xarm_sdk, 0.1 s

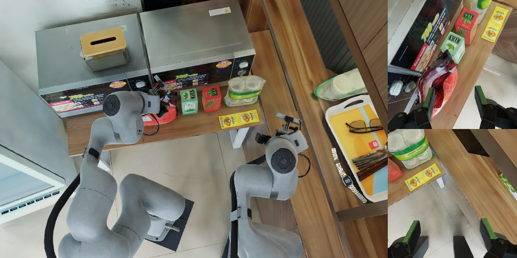R 355 -144 405, 50 0 -87, 3 -100 2, 86. L 371 338 347, 52 -20 -83, -47 -88 -9, 60. Camera -111 11 1589, 32 12 -94, 35 -94 0
right.set_servo_cartesian([354.6, -144.0, 404.8, 178.6, -29.7, 2.4])
right.set_gripper_position(850)
left.set_servo_cartesian([370.7, 337.7, 346.9, -174.0, -33.6, -31.6])
left.set_gripper_position(594)

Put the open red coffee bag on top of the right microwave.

left.set_servo_cartesian([397.4, 373.5, 329.2, -169.2, -33.2, -46.8])
left.set_gripper_position(593)
